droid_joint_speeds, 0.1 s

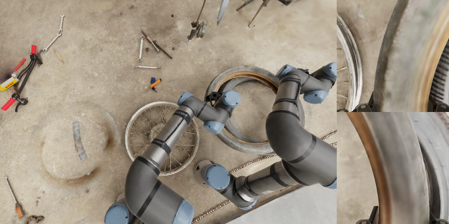R joints -146 -118 -83 -69 90 -53, 263 -885 132, 1 0 -100, -6 -100 0, 61. L joints -145 -123 -75 -73 89 -51, 294 -392 135, -1 0 -100, -6 -100 0, 65. Camera 163 -61 1051, 27 -10 -96, -35 -94 0

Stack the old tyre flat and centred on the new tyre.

[-0.07, -0.10, 0.17, -0.06, 0.00, -0.07, 0.76, -0.07, -0.11, 0.18, -0.07, 0.00, -0.07, 0.71]
